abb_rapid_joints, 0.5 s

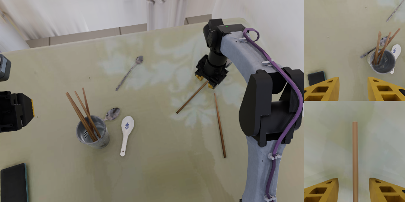R joints 1 138 113 -67 0 51, 458 -216 12, -1 0 -100, -75 -66 1, 30. L joints 13 78 98 -84 6 10, 277 274 303, 45 -1 -89, 1 -100 2, 28. Camera 97 19 698, 40 -4 -92, -9 -100 0
T_ROB_R: MoveAbsJ [1.2,137.6,113.1,-66.5,-0.2,50.5], vmax, fine, tool0;
T_ROB_R: g_MoveTo 30.1;
T_ROB_L: MoveAbsJ [12.5,77.9,97.8,-83.6,6.4,10.3], vmax, fine, tool0;
T_ROB_L: g_MoveTo 27.7;

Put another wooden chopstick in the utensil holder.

T_ROB_R: MoveAbsJ [2.3,133.4,112.4,-67.7,-0.7,49.8], vmax, fine, tool0;
T_ROB_R: g_MoveTo 0.0;
T_ROB_L: g_MoveTo 27.8;
